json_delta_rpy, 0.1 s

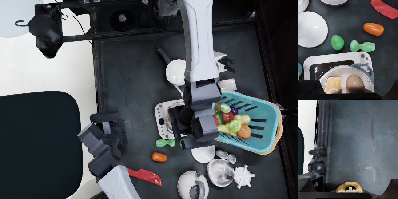R -261 -19 18, 1 40 -92, 100 0 1, 46. L -16 21 83, -17 -39 -91, -98 2 17, 46. Camera -119 31 704, 1 11 -99, 99 -14 0

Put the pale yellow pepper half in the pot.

{"right": {"grip": 0.56}, "left": {"position": {"x": 0.0, "y": 0.8, "z": 15.2}, "rotation": {"roll": -0.1, "pitch": -1.5, "yaw": -0.6}}}
